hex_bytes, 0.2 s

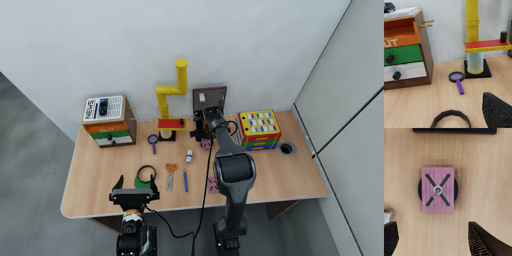R 56 819 486, -2 99 15, 99 0 11, 69. L -214 756 285, -9 24 97, 99 12 6, 99. Camera 916, -2 83 55, 100 2 0

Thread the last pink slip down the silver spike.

6868017F88008008004E1800800800800800800000
